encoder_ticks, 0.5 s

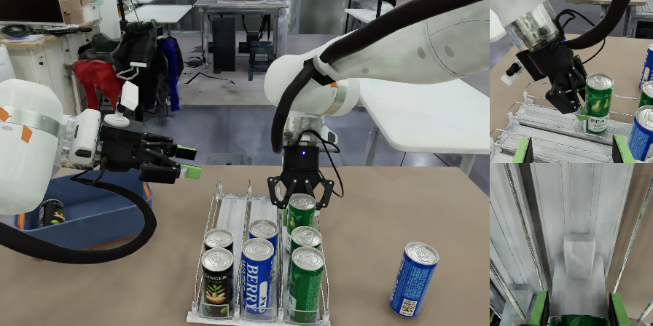R joints 26 26 1 -96 15 97 27, 455 -99 68, -50 4 -87, -7 -100 0, 48. L joints -21 -17 7 -149 -95 124 131, 437 108 220, 22 -93 -30, -97 -23 0, 64. Camera -153 20 558, 87 -1 -49, 0 -100 1
2342,2343,2063,951,2216,3147,2359,48,1809,1854,2125,357,970,3454,3540,64

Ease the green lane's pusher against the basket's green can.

2356,2285,2070,859,2223,3189,2370,7,1839,1759,2111,312,1047,3566,3364,64
